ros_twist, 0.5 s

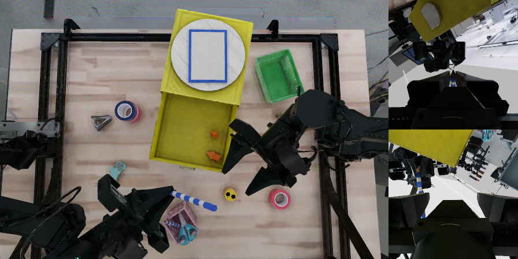R -67 -95 258, -72 70 -6, -60 -66 -44, 78. L -88 45 279, 57 -82 0, 72 49 49, 9. Camera 1 3 699, 8 -2 -100, 0 -100 2

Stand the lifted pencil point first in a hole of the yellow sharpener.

right_twist: {linear: {x: -0.010, y: 0.109, z: 0.109}, angular: {x: 0.26, y: 0.13, z: -0.20}}
right_gripper: {position: 0.079}
left_twist: {linear: {x: 0.000, y: 0.000, z: 0.000}, angular: {x: 0.00, y: 0.00, z: 0.00}}
left_gripper: {position: 0.000}
